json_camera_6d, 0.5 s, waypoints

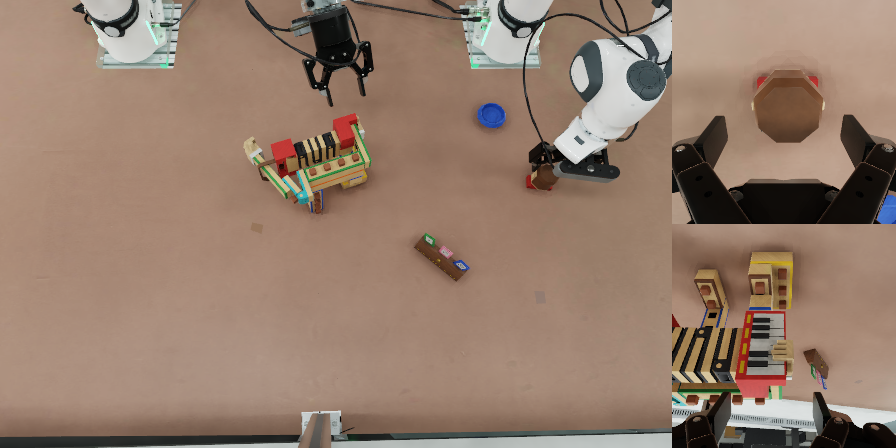R 23 -265 944, 24 85 47, 94 -33 11, 70. L 525 -130 1089, -1 33 94, -99 -13 3, 88. Camera 1050, 2 -32 -95
{"right": {"position": [0.023, -0.265, 0.944], "rotation": [-0.248, -0.416, 0.875, 0.938, -0.327, 0.111], "gripper": 0.070}, "left": {"position": [0.525, -0.130, 1.089], "rotation": [-0.130, 0.935, -0.329, -0.991, -0.126, 0.033], "gripper": 0.088}}

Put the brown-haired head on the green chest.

{"right": {"position": [-0.019, -0.259, 0.881], "rotation": [-0.211, -0.262, 0.942, 0.939, -0.324, 0.120], "gripper": 0.069}, "left": {"position": [0.523, -0.114, 1.118], "rotation": [-0.137, 0.936, -0.323, -0.990, -0.134, 0.032], "gripper": 0.088}}
